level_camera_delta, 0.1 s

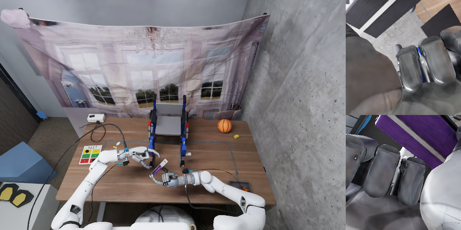R -59 1000 463, -73 -32 60, 56 23 80, 58, tips -62 -123 236, -59 -195 237, -25 -138 135, -4 -141 131, 14 -147 123. L -83 955 486, 71 33 -62, 57 24 78, 86, tips -73 115 220, -74 218 220, -30 148 124, -9 149 120, 11 155 112. Camera 1244, 3 74 67, 100 -3 0

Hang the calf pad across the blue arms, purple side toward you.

R502486508496502505457m500500500 L460497547514484509493t501504501i501498500
